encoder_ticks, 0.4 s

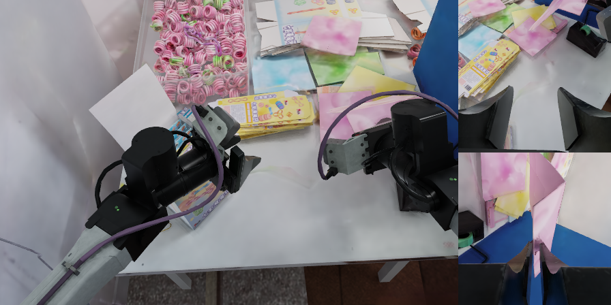R joints 23 85 73 -22 4 -88, 435 -180 251, 79 26 -56, 53 18 83, 9. L joints -27 73 63 -4 18 8, 350 78 298, 69 -69 -22, -72 -69 -7, 54. Camera -2 1 855, 52 16 -84, 9 -99 -13
2306,3021,2882,1802,2093,1046,9,1736,2881,2770,2006,2249,2141,54

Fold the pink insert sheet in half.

2336,2945,2994,1619,2027,1010,0,1710,2955,2730,2212,2318,2236,45
